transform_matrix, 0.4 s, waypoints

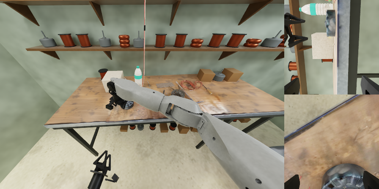R 613 239 131, 1 0 -100, 42 91 0, 73. L 315 274 25, 98 -17 -1, -1 1 -100, 71. Base. Camera 155 62 638, 77 0 -64, 0 -100 0
right matrix: -0.905 0.424 0.011 0.613 0.424 0.905 -0.001 0.239 -0.010 0.004 -1.000 0.131; gripper: 0.073
left matrix: -0.174 -0.007 0.985 0.315 -0.985 0.010 -0.174 0.274 -0.008 -1.000 -0.009 0.025; gripper: 0.071
base: 0.000 0.000 0.000

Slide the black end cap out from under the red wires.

right matrix: -0.905 0.424 0.012 0.613 0.424 0.905 0.000 0.239 -0.011 0.005 -1.000 0.131
left matrix: -0.175 -0.007 0.985 0.315 -0.985 0.011 -0.174 0.274 -0.010 -1.000 -0.009 0.025; gripper: 0.070
base: 0.020 -0.004 0.000
